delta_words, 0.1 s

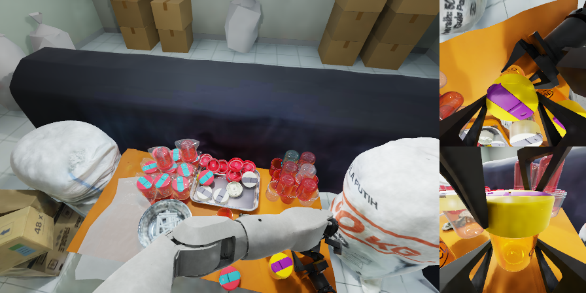R 341 922 224, -30 9 95, 95 -1 31, 71. L 339 853 232, 4 100 0, -43 2 -90, 82. Base. Camera 965, 0 75 66, 100 0 0

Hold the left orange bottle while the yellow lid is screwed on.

R down 2 near 1 tipnear 1 close 41 L right 1 down 6 near 1 tipaway 1 tipleft 3 close 41 B500500500
